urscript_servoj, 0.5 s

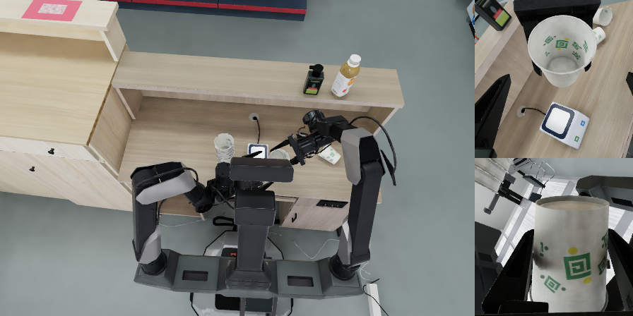R joints 19 111 -89 50 55 57, 315 -98 278, -20 84 -50, -72 -47 -50, 59. L joints -62 104 -33 -67 9 46, 255 -47 318, 57 -80 -19, -75 -41 -52, 101. Camera -142 45 1158, 46 0 -89, 2 -100 1
servoj([0.3260, 1.9393, -1.5496, 0.8703, 0.9658, 0.9937]) # right
rq_move(114) # right
servoj([-1.0755, 1.8122, -0.5790, -1.1764, 0.1650, 0.7989]) # left
rq_move(12) # left

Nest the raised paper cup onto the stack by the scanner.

servoj([0.3260, 1.9384, -1.5541, 0.8710, 0.9679, 0.9937]) # right
rq_move(140) # right
servoj([-1.0737, 1.8566, -0.6979, -1.0822, 0.1975, 0.7669]) # left
rq_move(11) # left
